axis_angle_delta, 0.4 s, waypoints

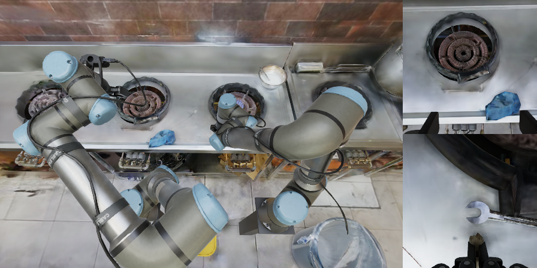R 424 -75 17, 0 0 -100, -11 -99 0, 6. L 374 376 416, 45 0 -89, -1 -100 0, 88. Camera -144 24 1051, 48 1 -87, 1 -100 0

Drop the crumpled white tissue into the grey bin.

right position: 0.0 0.0 6.3; gripper: 0.0
